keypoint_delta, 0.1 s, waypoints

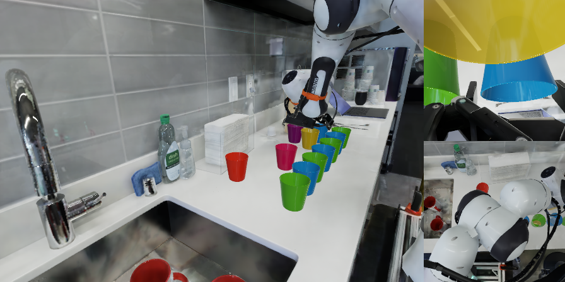R 502 301 1060, 60 70 37, -52 0 85, 84. Camera 375, -1 31 95, 100 4 0

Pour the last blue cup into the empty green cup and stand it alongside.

R501500501474500540522501459
